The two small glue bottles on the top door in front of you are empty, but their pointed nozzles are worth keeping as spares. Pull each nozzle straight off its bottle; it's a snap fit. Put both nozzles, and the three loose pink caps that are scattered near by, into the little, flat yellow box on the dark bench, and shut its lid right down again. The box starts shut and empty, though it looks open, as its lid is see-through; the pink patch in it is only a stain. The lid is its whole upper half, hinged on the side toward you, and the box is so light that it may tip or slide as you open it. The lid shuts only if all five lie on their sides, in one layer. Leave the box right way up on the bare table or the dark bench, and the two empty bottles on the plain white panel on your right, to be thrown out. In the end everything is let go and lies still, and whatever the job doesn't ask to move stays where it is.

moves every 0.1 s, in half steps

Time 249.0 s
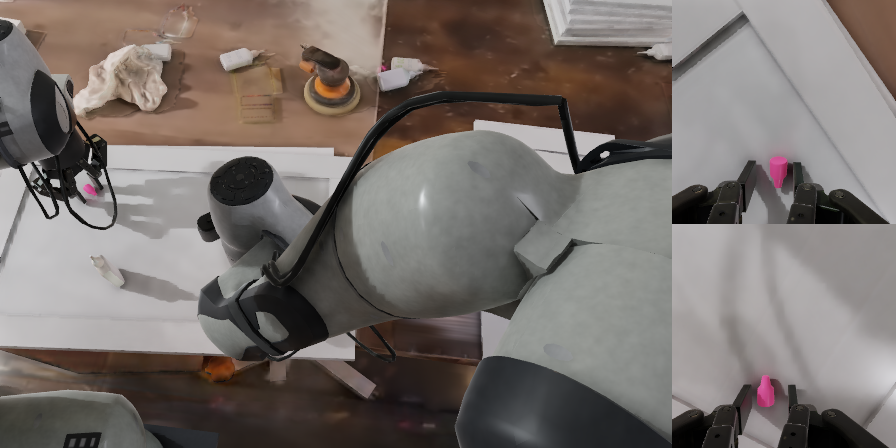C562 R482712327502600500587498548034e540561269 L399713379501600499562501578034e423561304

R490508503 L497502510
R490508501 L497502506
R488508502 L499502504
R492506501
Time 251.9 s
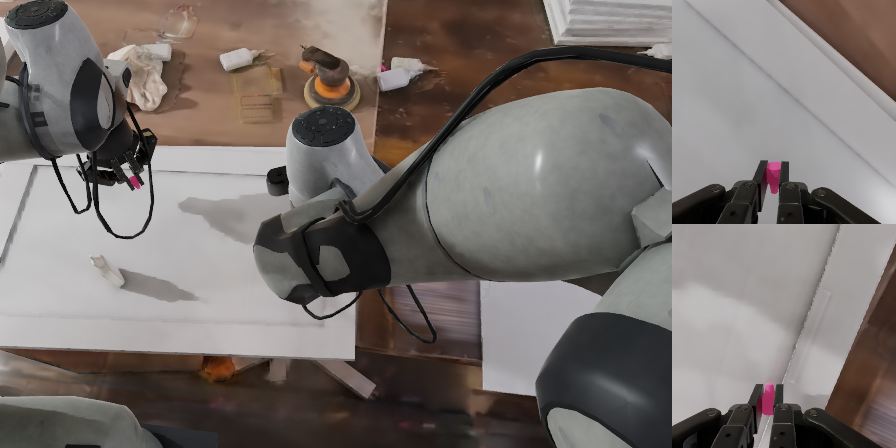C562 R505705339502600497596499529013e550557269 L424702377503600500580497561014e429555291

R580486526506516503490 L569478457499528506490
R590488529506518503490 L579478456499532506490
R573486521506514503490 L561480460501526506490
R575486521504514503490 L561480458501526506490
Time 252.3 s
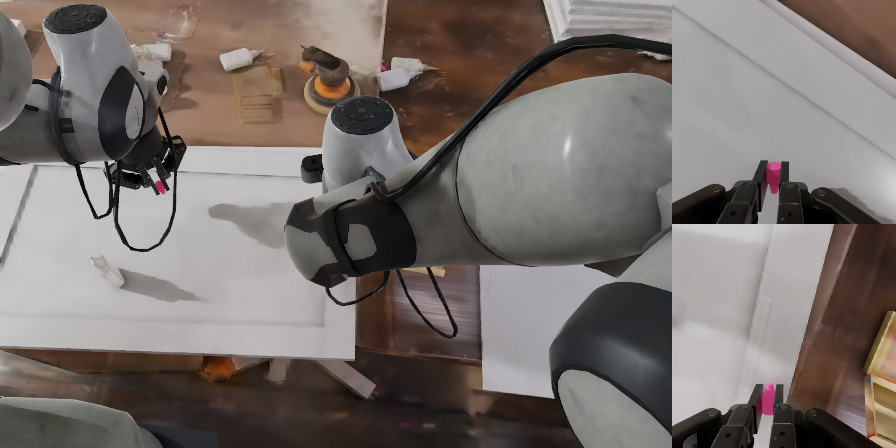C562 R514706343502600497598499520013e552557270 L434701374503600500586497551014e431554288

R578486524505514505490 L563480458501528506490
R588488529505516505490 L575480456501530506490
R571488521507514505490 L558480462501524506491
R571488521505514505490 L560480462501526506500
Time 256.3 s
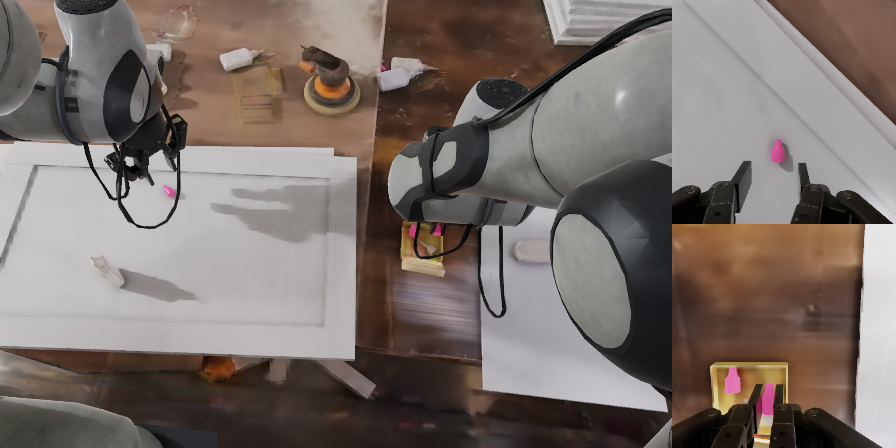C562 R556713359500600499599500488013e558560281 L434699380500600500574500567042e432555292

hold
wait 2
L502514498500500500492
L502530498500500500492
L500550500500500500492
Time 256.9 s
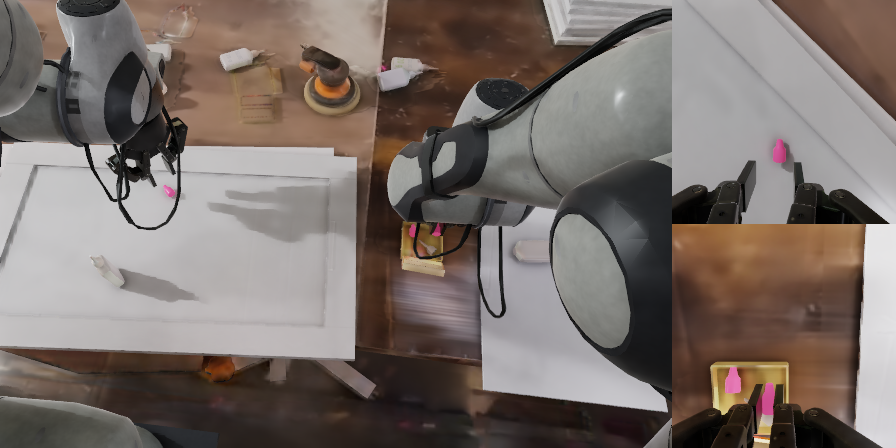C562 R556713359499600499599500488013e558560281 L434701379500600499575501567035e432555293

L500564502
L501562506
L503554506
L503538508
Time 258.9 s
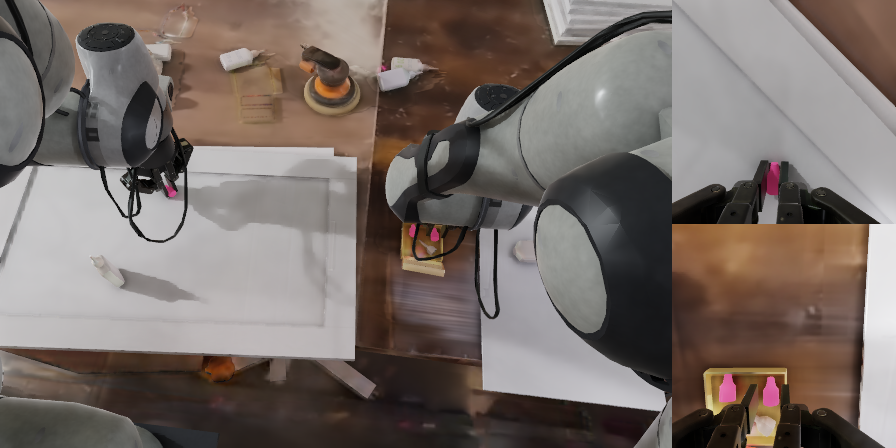C562 R557716360499600499599501488023e557562283 L434714380499600500574501567013e433560303

L499498496500502498487
L499498496500502498487
L499498496
L499498496
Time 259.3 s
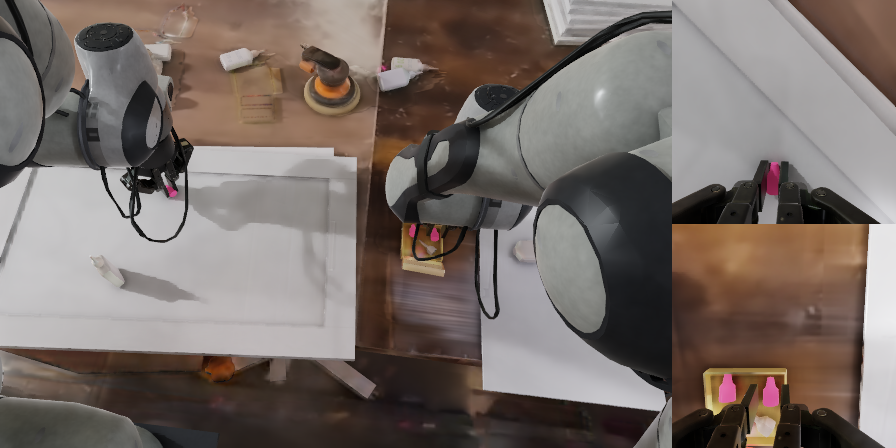C562 R557716360499600500599501488023e557562283 L434714380500600500575500567013e433560303

L498498496
L498498496
L498498496
R500484498 L499482496
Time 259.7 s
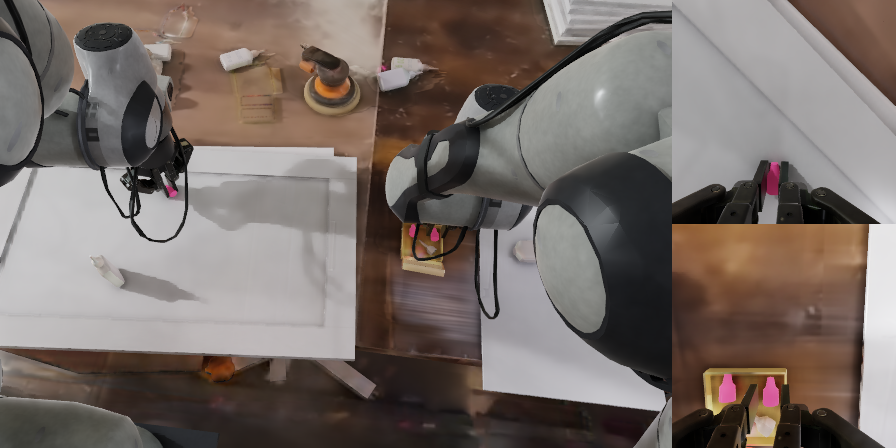C562 R557716360499600500599501488023e557562283 L434714380500600500575500566013e433560302

R500470498 L499466496
R508440499 L517440494500504500490
R516412498 L537416491500508500490
R540406495 L565426486500514502490
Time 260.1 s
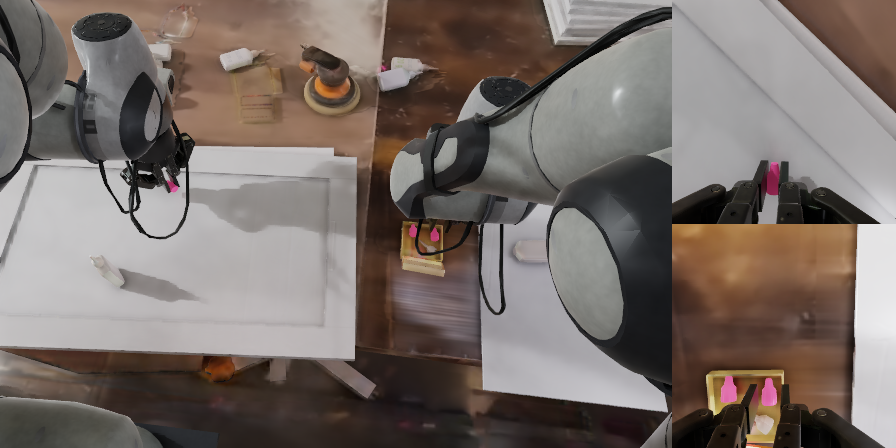C562 R558713361500600501599501487023e558561282 L436709380501600500575499566013e433558299

R557410489 L582444481500518502490
R570422483 L594468476499520504490
R555446477 L570486481499514504490
R563462474496494499500 L568494483499512504490
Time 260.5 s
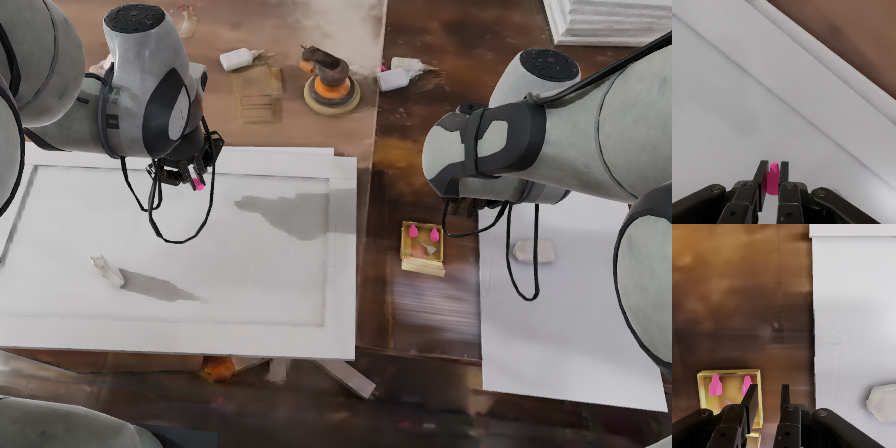C562 R567702363499600501599501485023e565556275 L450703377502600500582498557013e435556293

R571474473496492499500 L571496487499512504490
R587478475496492499500 L581496488499514506490
R573478474496492499500 L567496491499510506490
R576476476496492499500 L572498493499512506490
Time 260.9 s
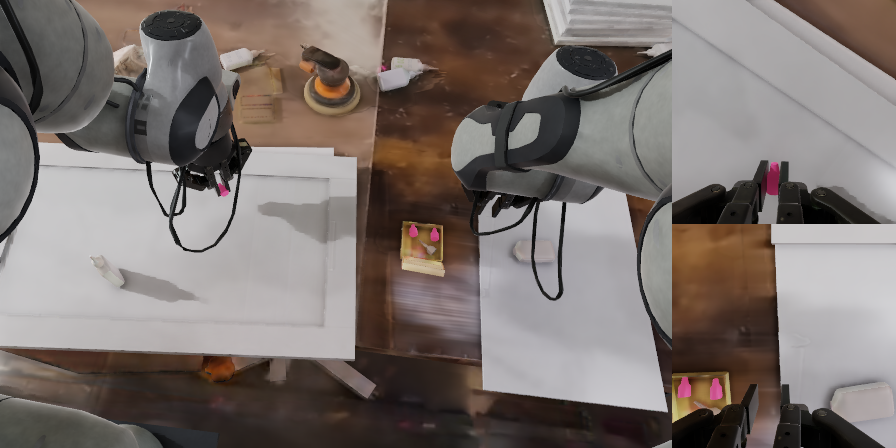C562 R578701363499600501599501485023e568556275 L461703374503600500587498550013e438556293

R576474476496492499500 L574500495501514506490
R582472477496492499500 L584500495501516506490
R568474479496492501500 L568500499501512508490
R566472481496492501500 L573502503501512508490
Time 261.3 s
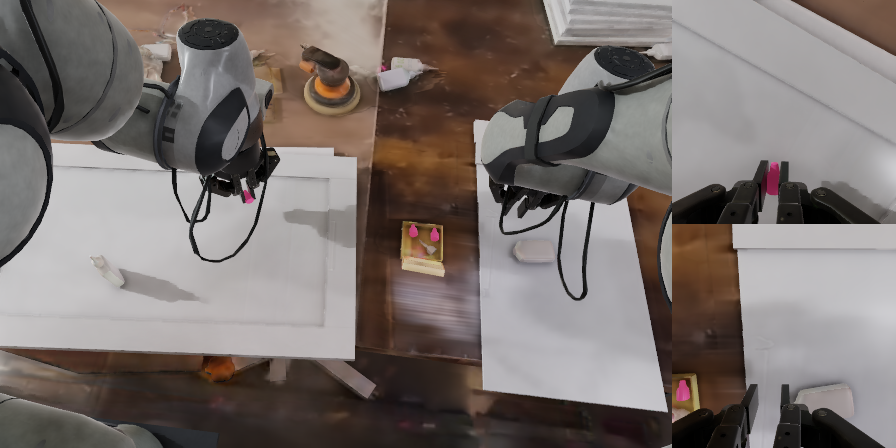C562 R588700362500600501599500485023e570555274 L473703371503600499591497542013e440556292

R564472484496492501500 L578504508501512508490
R569472487496492501500 L590506509501514506490
R555474487496492501500 L574508513501510506490
R551474489496494501500 L578510510499512508490
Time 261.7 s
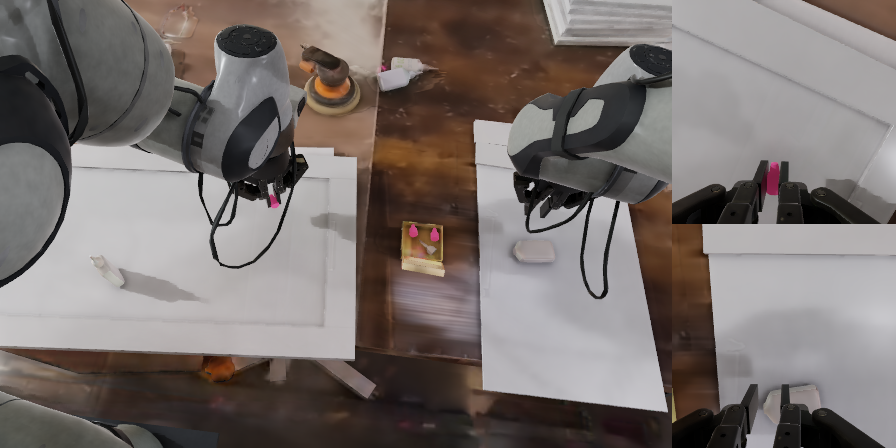C562 R597699361500600501599500485023e573555274 L483703369504600500593497536013e443556292

R547476490496494501500 L580510510499514508490
R551476489496494501500 L592510508499516508490
R541478489496494501500 L576510512501512508490
R539480489496494501500 L580510512501512508490
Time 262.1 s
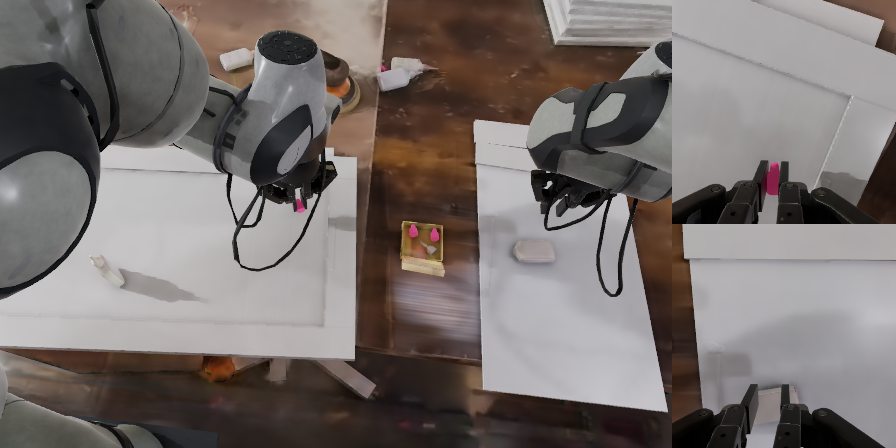C562 R604697361500600502599500485023e574555274 L496704367503600499596497527013e447558294

R535482489496494501500 L582510510501512508490
R535482491496492501500 L592510508501514508490
R527484490496494501500 L576510510501510508490
R523486491496494501500 L580510510501512508490
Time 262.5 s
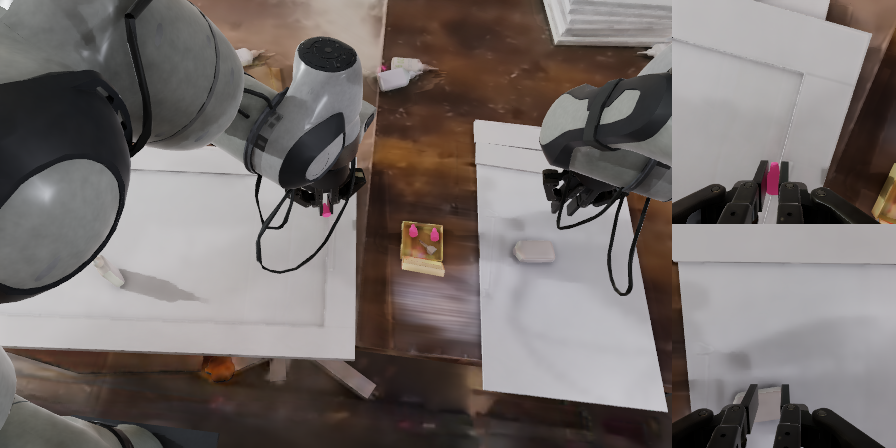C562 R608697361500600502599500485023e575555274 L506704365504600499598497520013e450559296

R519486491494494501500 L584512511501514508490
R517488492494494501500 L594512510501516508490
R515488492494494501500 L578512512501510508490
R513490492496494501500 L582512512501510508490
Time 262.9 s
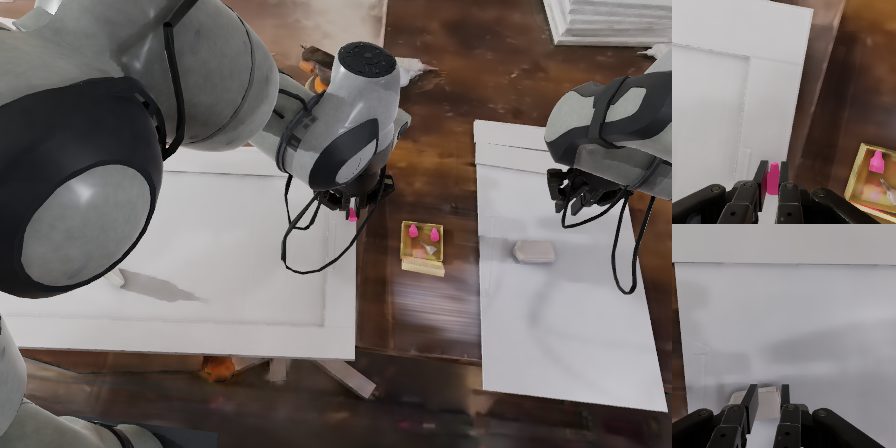C562 R609696361500600502599500485023e575555274 L519705363504600498599496510013e454562298

R511490493496494501500 L586512511503512508490
R509490493496494501500 L596512510503516508490
R509490493496494501500 L580512510503512508490
R509490493496494501500 L582514510503512510490
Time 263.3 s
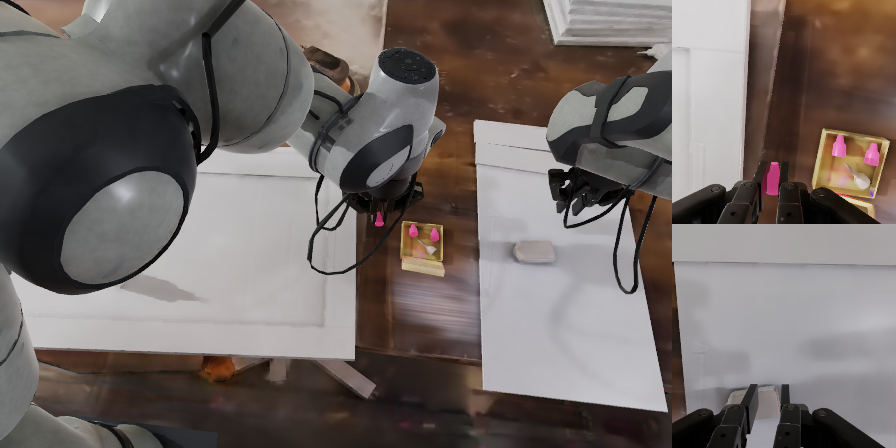C562 R610696361500600501599500486023e576555274 L530705361504600498600496502013e459565300

R507492493 L584514511503512510490
R505494495 L588514511503512510490
R501496496 L590516511505512507490
R499496496 L582518514505510507490
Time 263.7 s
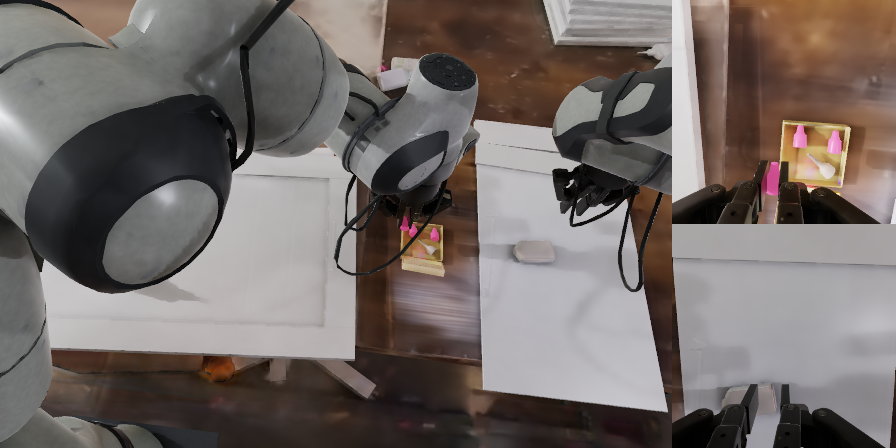C562 R611695360499600500599501488023e576555274 L542706359504600498600496493013e464568302

R498498498 L571518515505508507490
L553518517505506509490
L539522521505502509490
R498498498 L529526520505500509490
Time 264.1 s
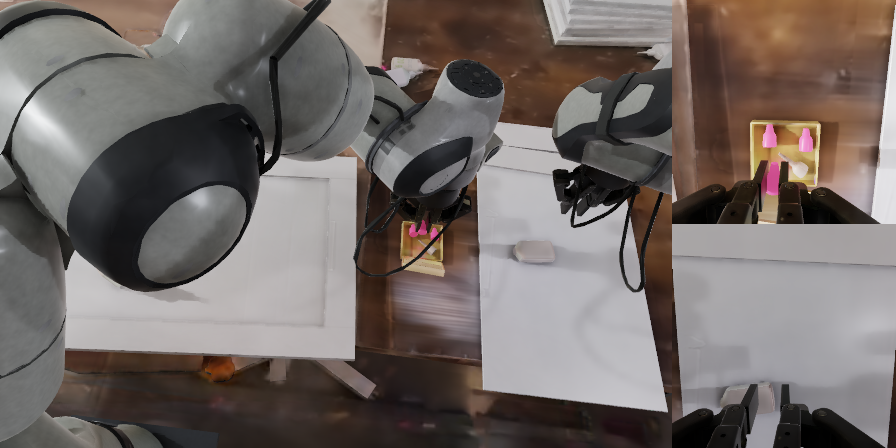C562 R611695360500600500599500489023e576555274 L549707358503600497599496489013e467571304

R496498499 L523530521505500507490
R496498499 L519530520505500507490
R496498499 L519528520505500507490
R496498499 L519526522507500507490
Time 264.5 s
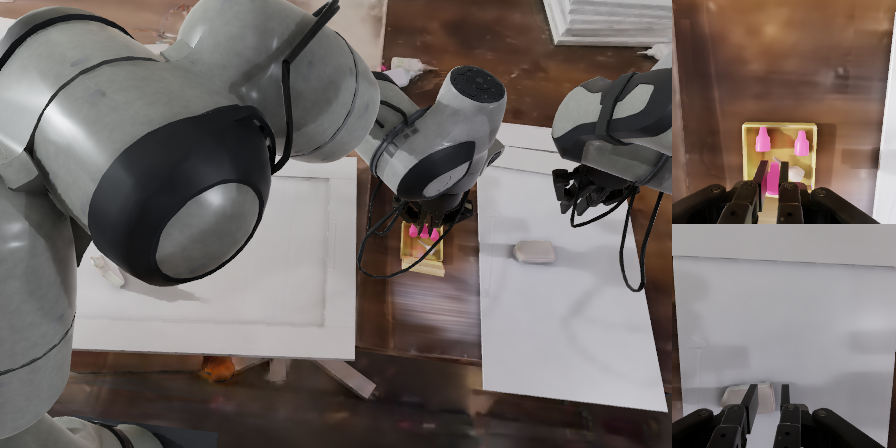C562 R611695360500600500599500489023e576555274 L550710358503600496599497488013e469574306

L517528522507500507490
L515524522507498507490
L513520523507498507490
L513516525509498507490
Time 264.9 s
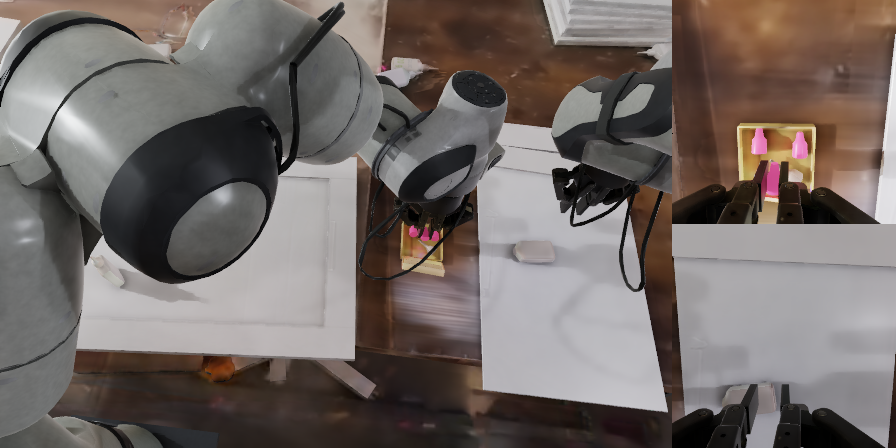C562 R611695360500600500599500488023e576555274 L551712357502600496599497487013e470575306

L513512525509498507490
L511510525509498507490
L511510525509496505490
L509510521507496505490
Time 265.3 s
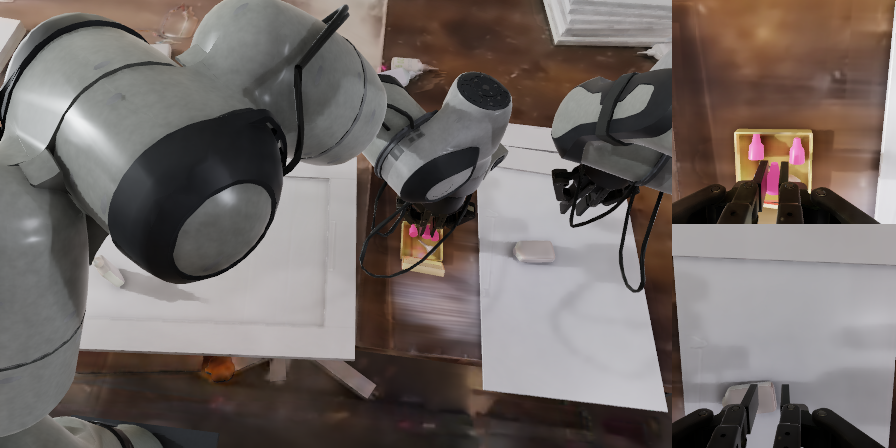C562 R611695360500600500599500488023e576555274 L551712359502600498599498487013e470576307

L506508515504496503490
L501506508
L499500504
L496498501
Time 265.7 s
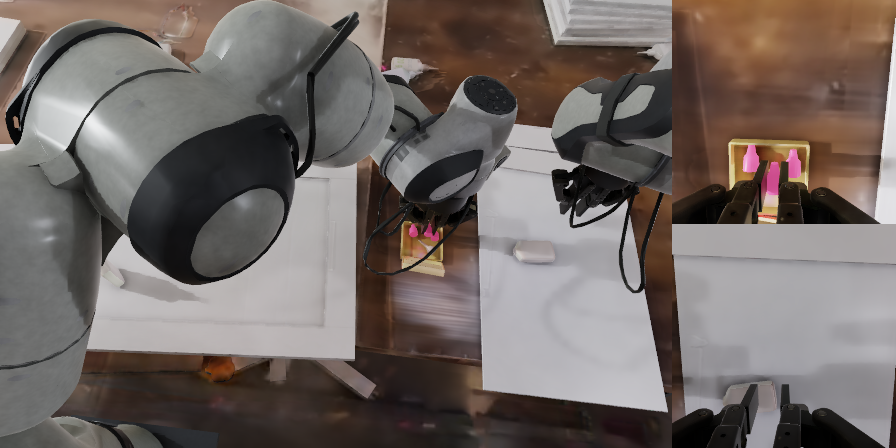C562 R610695360500600500599500488023e576555273 L553714361501600500599499489013e472578307

L494494499
L496496497
L496496497
L496496497
L496496497
L496496497
L496496497
L496496497
L496500499
L494506501
L494508503
L494510503
L494510503
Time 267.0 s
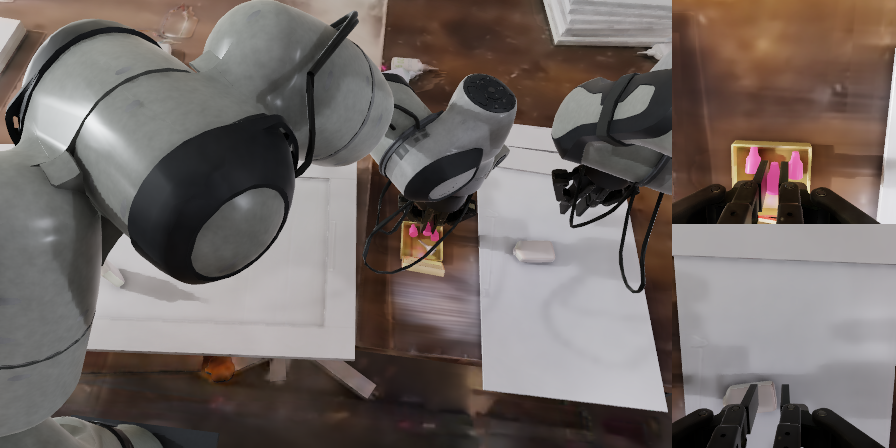C562 R610695360500600500599500488023e576555273 L552714361500600500599500489013e472578307

L496510501
L498510500
L498510500
L498510500
L500508500
L500506502500502500514
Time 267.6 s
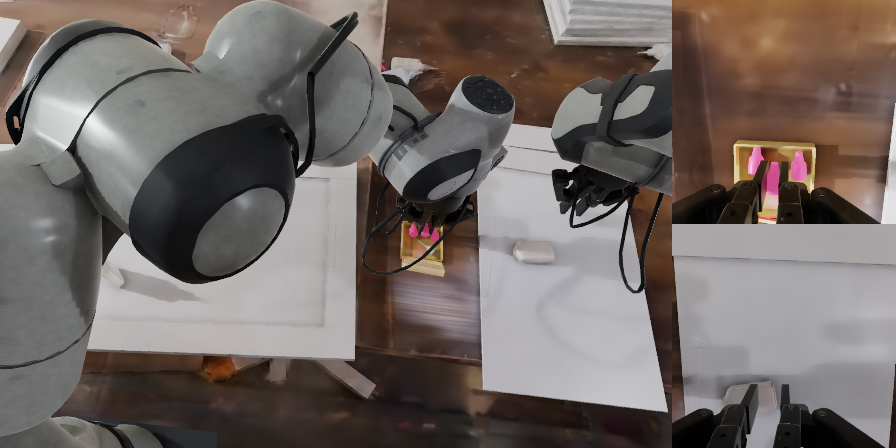C562 R611695360500600500599500488023e576555273 L551715361500600499599500489013e472578308

L502504502500502500510
L504502503500502500510
L504500503
L504500503
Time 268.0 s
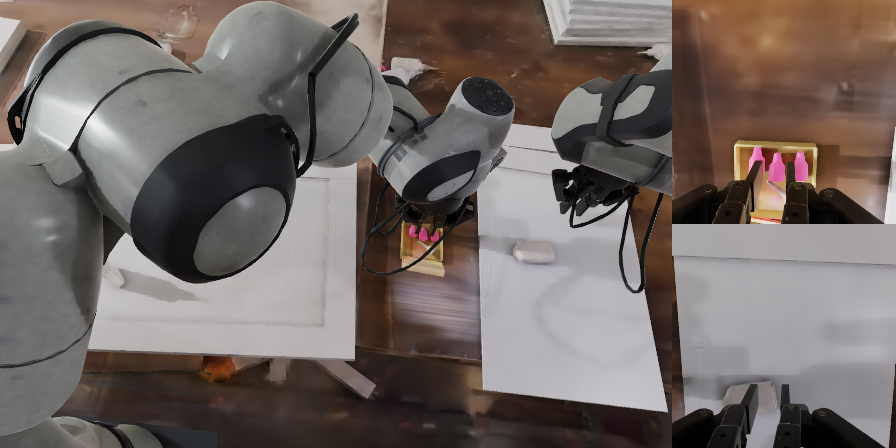C562 R611695360500600500599500488023e576555273 L551715361499600499599501489023e472578308

L504500503
L504500503
L504500503
L504500503
L504500503
L504500503
L502484502
L502468500
L488440498498502502500
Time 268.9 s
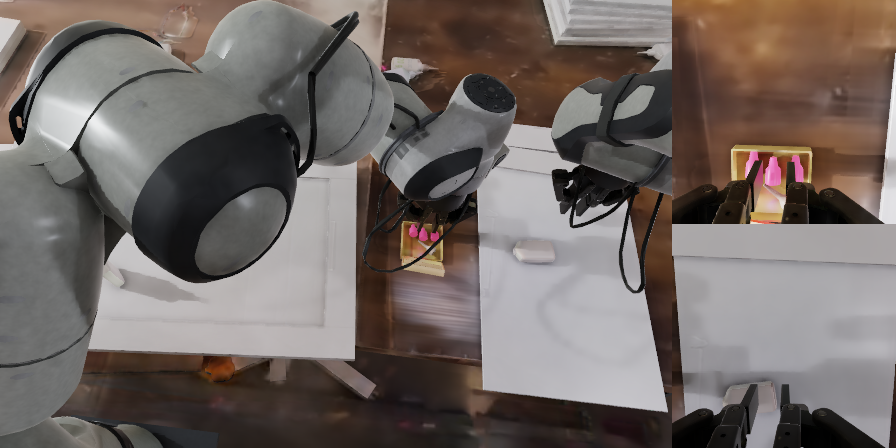C562 R611695360500600500599500488023e576555273 L553714362500600500599500488023e472578308

L473412491495504505500
L441410481489508509500
L418418472485510512500
L401434464481510512500
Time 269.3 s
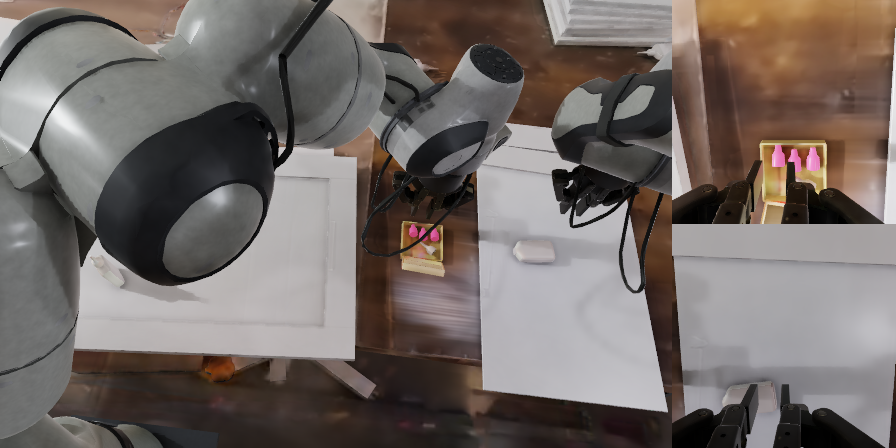C562 R611695360500600500599500488023e576555273 L546704365495600499598505483023e469574306

L422458460483506508500
L417472452481506509500
L412478447479508511500
L400478444475510511500
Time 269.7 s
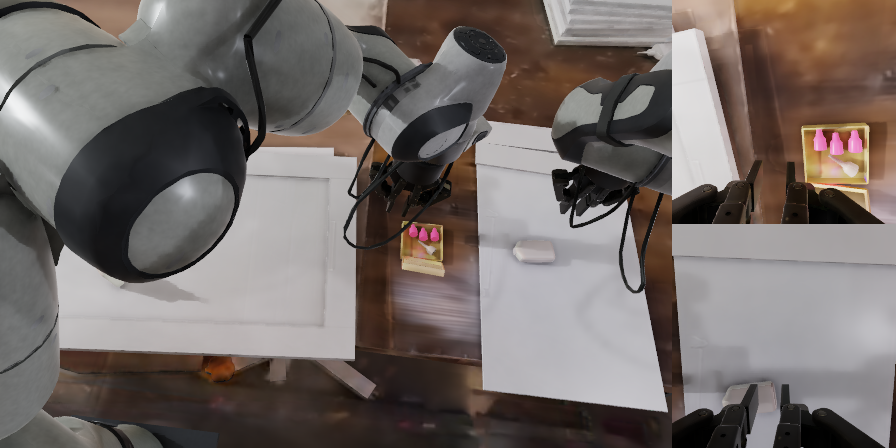C562 R611695360500600500599500488023e576555273 L537701364489599494597510478023e465571304

L421478450479508509500
L417474452479508507500
L413472449479508509500
L402470444477510509500
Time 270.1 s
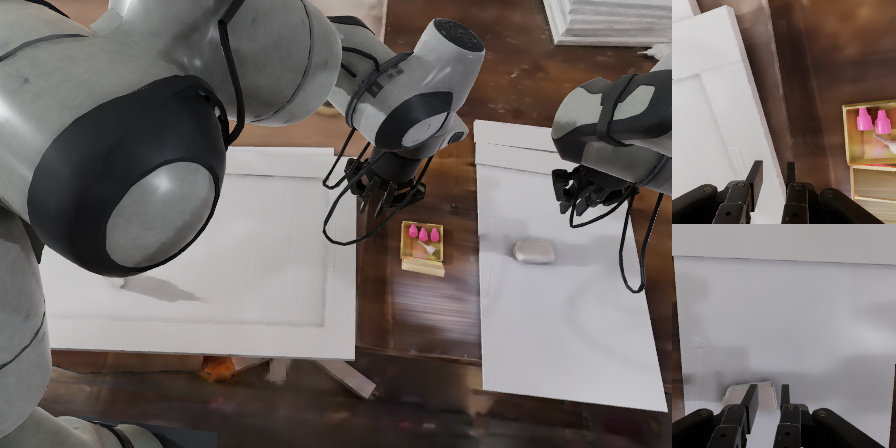C562 R611695360500600500599500488023e576555273 L525700362481597487595514471023e462569304

L423472449481506507500
L419472448481506507527
L414472446479506507527
L402472446475508509526
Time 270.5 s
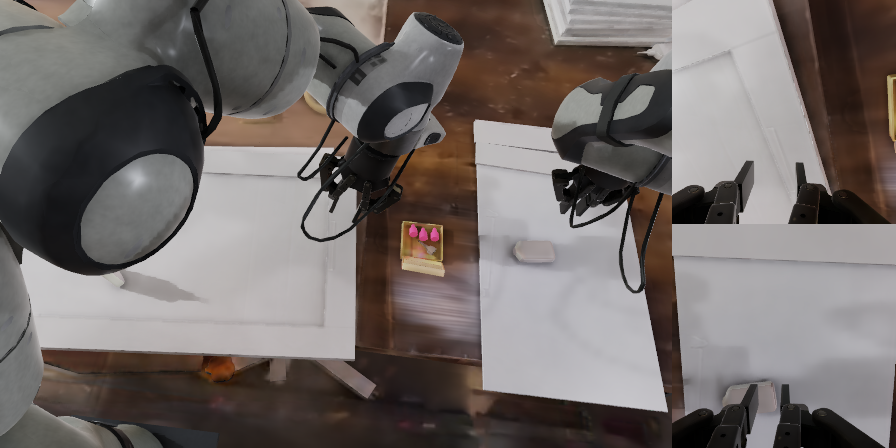C562 R611695360500600500599500488023e576555273 L513699360475595481592517464038e458567303

L421474452481506507512
L419474454481506507500
L413474453479508507500
L401472450477508509500
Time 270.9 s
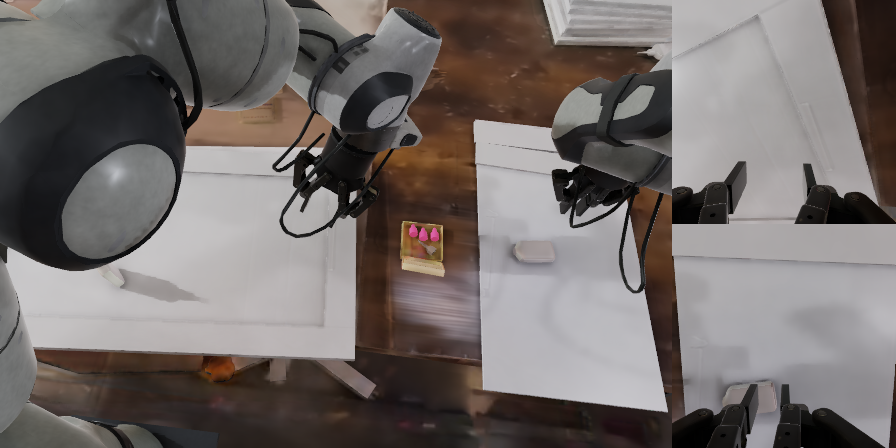C562 R611695360500600500599500488023e576555273 L500697357468591473588518457051e455565303

L418474456481506507500
L416474458481506507500
L410474457481508507500
L399472454479510509500
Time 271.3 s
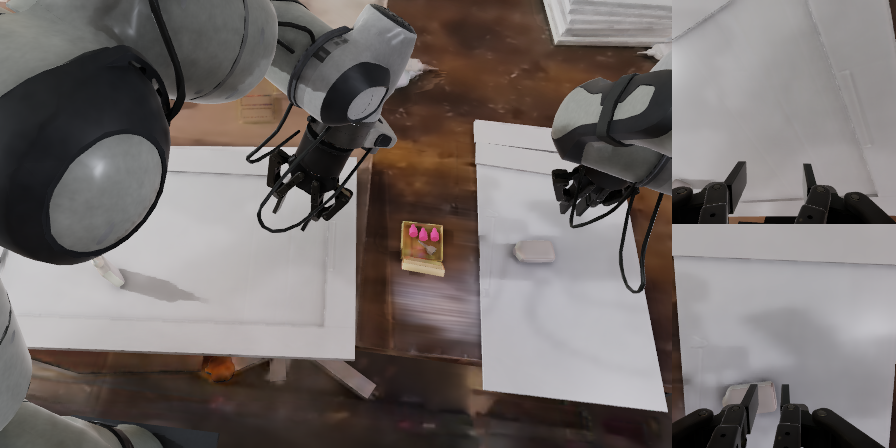C562 R611695360500600500599500488023e576555273 L489695355463587466586517451051e453564303

L416474460483508508500
L412474461483508508500
L406472462481510510500
L394472461479512511500
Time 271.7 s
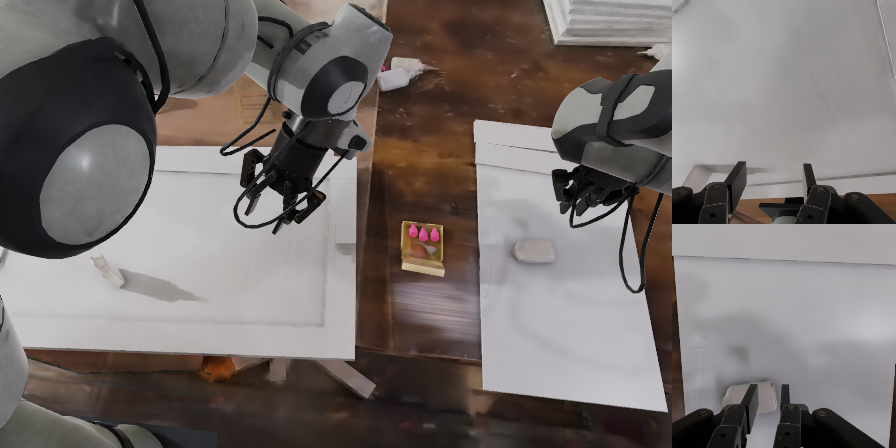C562 R611695360500600500599500488023e576555273 L477694352458581460583516446051e451563303

L415474465483510508500
L413474463483510506500
L408472461481510509500
L396470459479512509500
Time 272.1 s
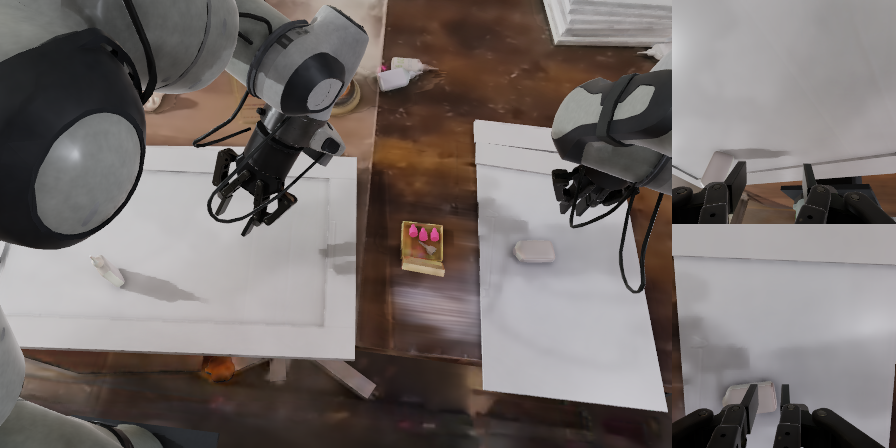C562 R611695360500600500599500488023e576555273 L466692351452576455579515440051e449563303

L417474462483508506500
L417474462483508506500
L410472461481510509500
L400470458477510509500
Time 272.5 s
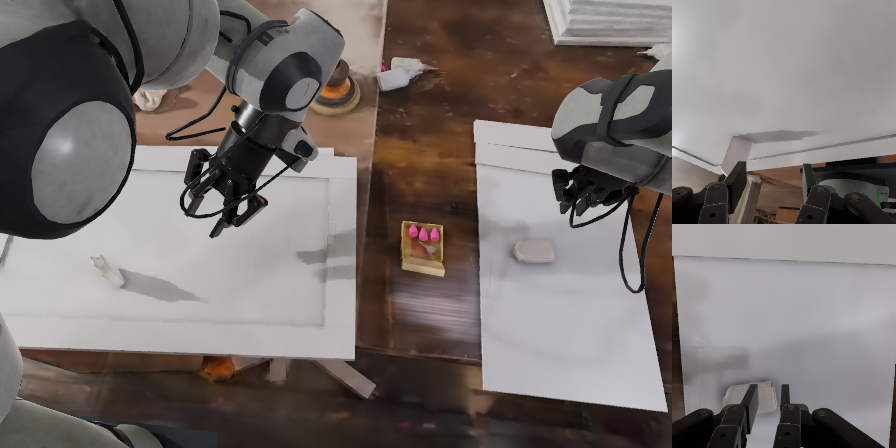C562 R611695360500600500599500488023e576555273 L454691349447569451575512436051e447563304

L420474462483508506500
L418474460481508507500
L412474461479508507500
L412472459479508507500
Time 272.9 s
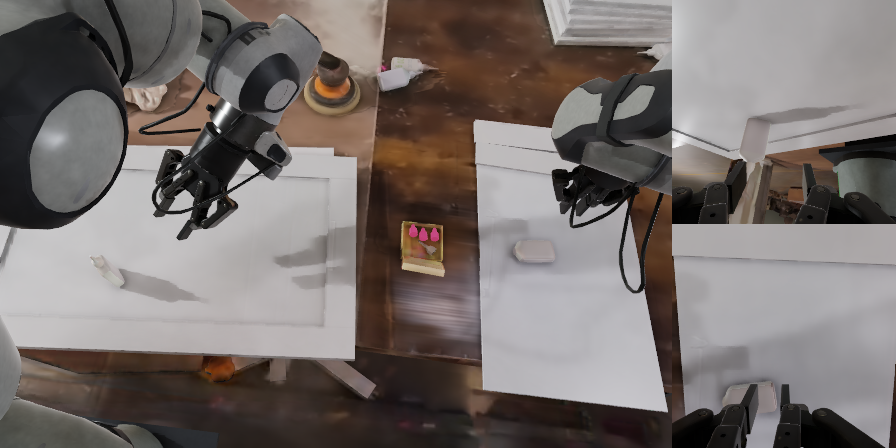C562 R611695360500600500599500488023e576555273 L442689347442562447572509431051e445563304

L414476461478506505500
L422478462480506505500
L433478464482506504500
L449482466486504504500
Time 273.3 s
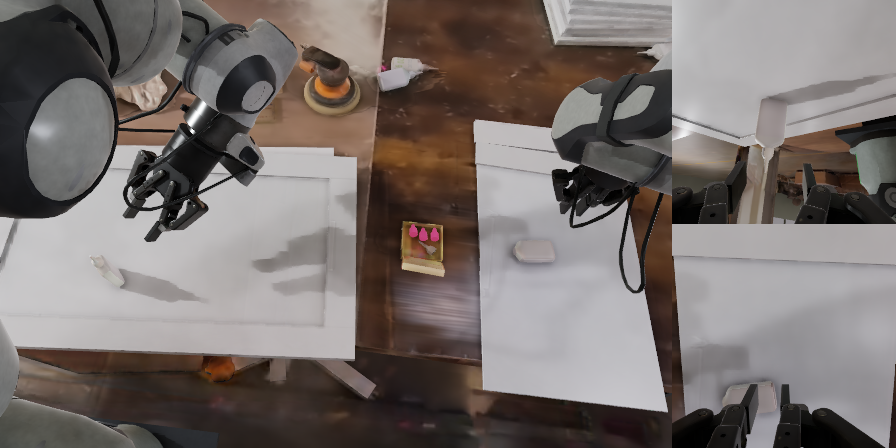C562 R611695360500600500599500488023e576555273 L431687346439556444570505429051e444563305

L457482467486504504500
L464484468488504502500
L466486470488504502500
L468486470490502501500
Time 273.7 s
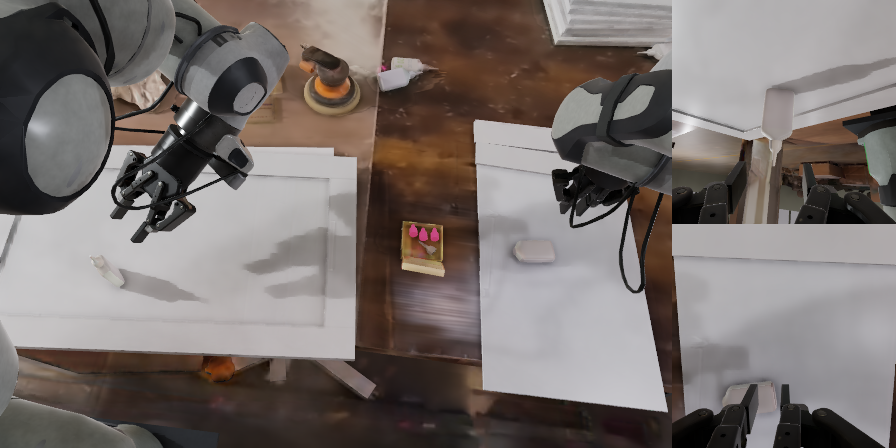C562 R611695360500600500599500488023e576555273 L428686345438554443569503428051e443563305

L472488471490502501500
L472488471492500503500
L472488471490502503500
L472488471490502503500
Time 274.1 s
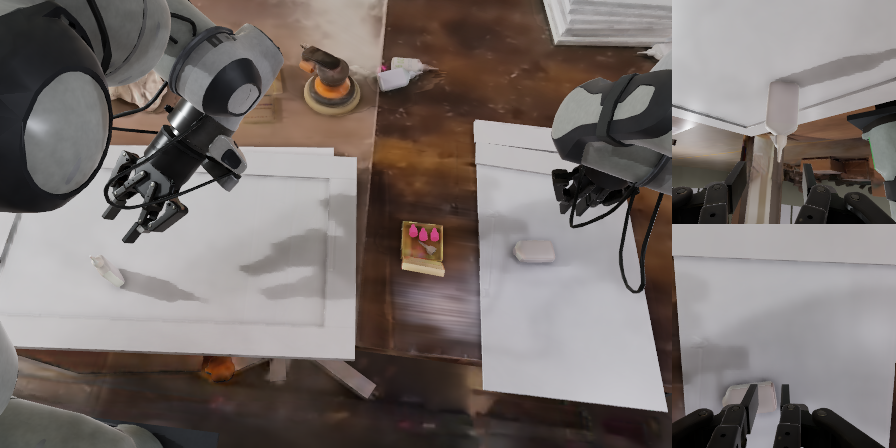C562 R611695360500600500599500488023e576555273 L425685344437552442568502427051e443563305

L478490473492500501500
L483492474494500501500
L487492475494500501500
L489492475
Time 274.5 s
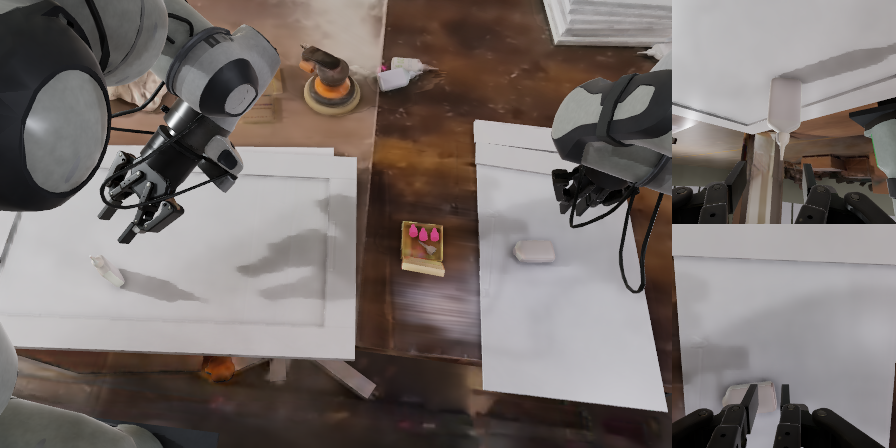C562 R611695360500600500599500488023e576555273 L423685344437551442568501427051e442563305

L489492475
L489492475
L491494479
L494494485
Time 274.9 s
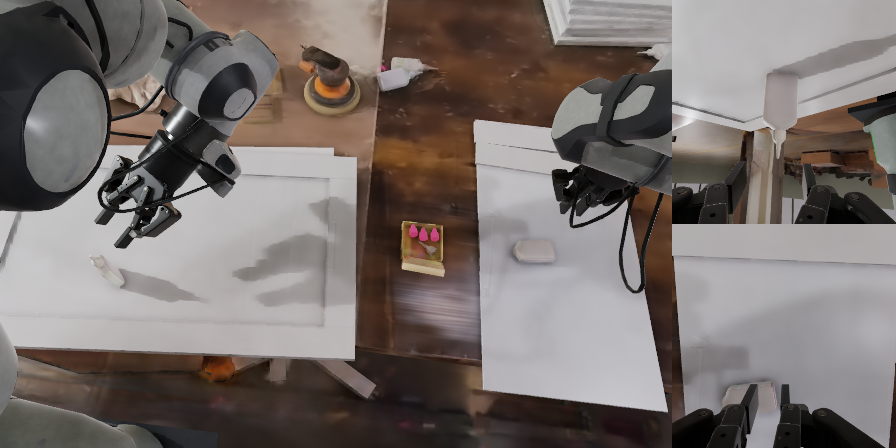C562 R611695360500600500599500488023e576555273 L422685342436549441568500427051e442563305

L497492490
L498492496
L500492498
L500494500
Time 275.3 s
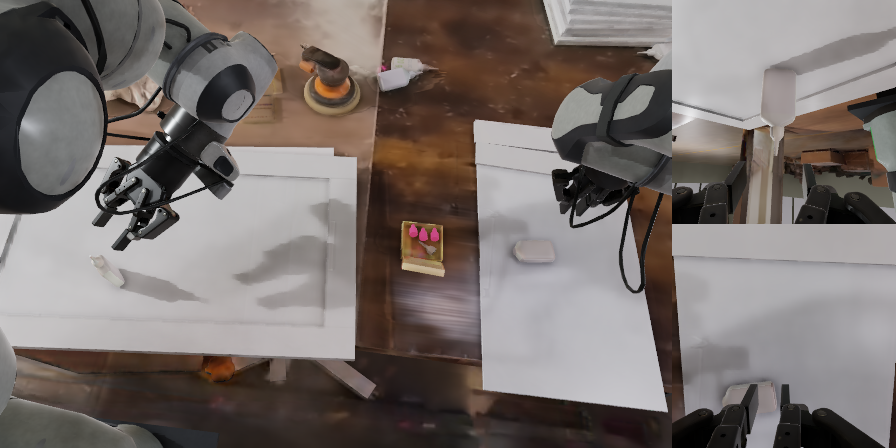C562 R611695360500600500599500488023e576555273 L422685341436549441568500427051e442563305

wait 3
L502504500
L502504502
L502504502
L502504502
L502504502
L502504502
L502504502
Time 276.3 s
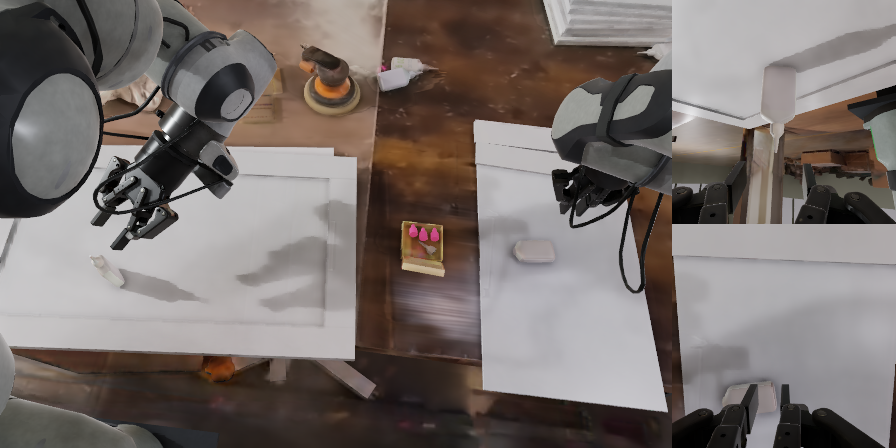C562 R611695360500600500599500488023e576555273 L422684341436549441568500427051e442562304

R494498501498506502540 L498510498500506500484
R488498500499512504540 L493516493500510498484
R472496500499522510540 L486526486500520498485
R458492499498530516538 L481532478500528500500
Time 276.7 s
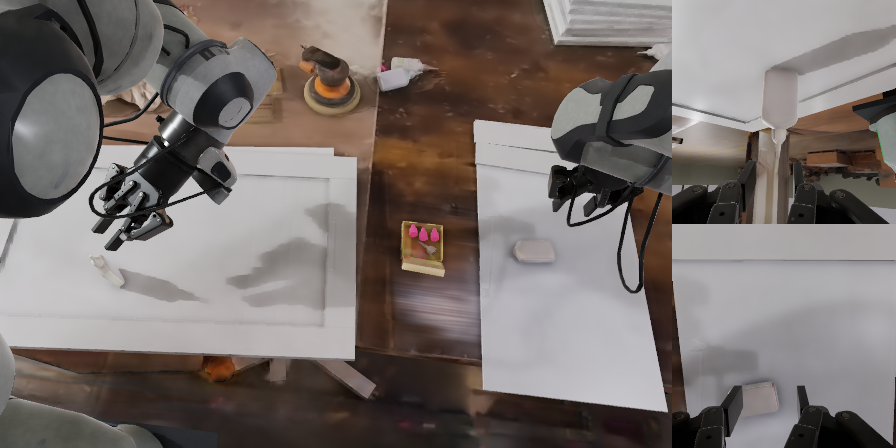C562 R610695360499600500598501483056e576555273 L420686340434549444564499424035e442562304

R439490498497540523525 L476536473500528500500
R427486495495546527512 L476534469502526500500
R419482496496548529500 L478526473502518500500
R415476497494550531500 L481518478504510499500
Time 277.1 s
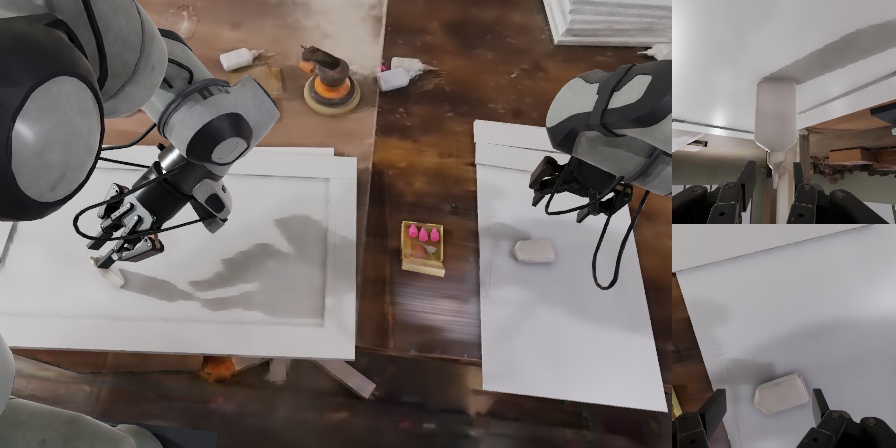C562 R603696359491600499592508462074e575555273 L416693336428548450556497417035e442562303

R413470497494550533500 L486510488504506501500
R413468497492552533500 L487506494506504501500
R411466499492552533500 L487504496506502501500
R411464499490552534500 L487506496506500501500
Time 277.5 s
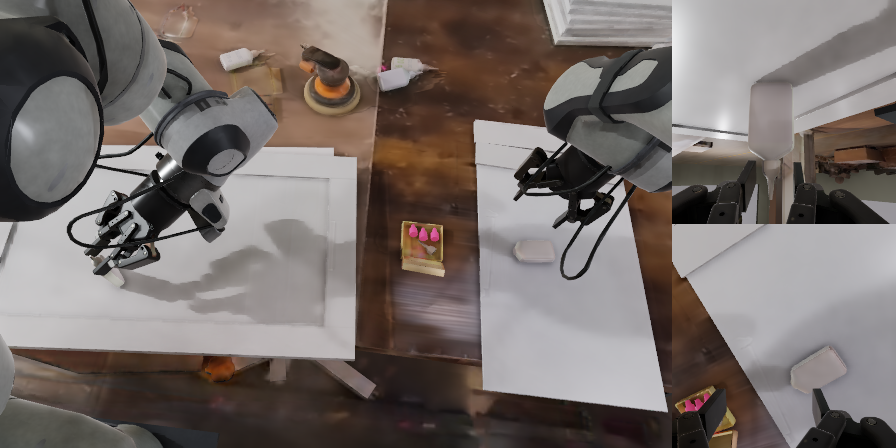C562 R594695359480598498580515442074e575555272 L415694334427548452554497416035e442562303

R411464499488550534500 L489504495506500501500
R411464499488550534500 L492502497508500501500
R411464499486550534500 L494500499508500501500
R411464499484550534500 L494498501508498501500
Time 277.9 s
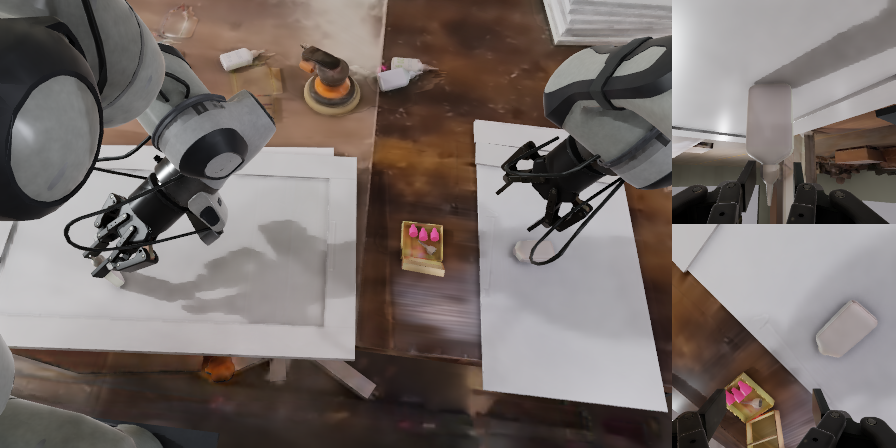C562 R584693358468595498561519423074e575554271 L414695334427549452553497416035e442562303

R411464499484548534500 L494496501506498501500
R411464501482548535500 L494496501506498501500
R411464501480546533500 L496496501506498501500
R411462501480546533500 L498496500
